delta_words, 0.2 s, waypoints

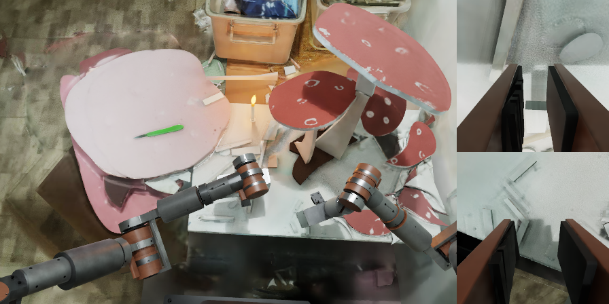R 246 1114 329, -6 98 20, 94 -1 35, 26. L 36 1156 404, 1 100 6, -99 2 -15, 13. Camera 1201, -1 90 43, 100 1 0

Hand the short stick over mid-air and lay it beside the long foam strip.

R left 1 up 1 tipaway 0 close 1 L left 3 down 20 away 6 tipnear 1 ccw 2 close 5
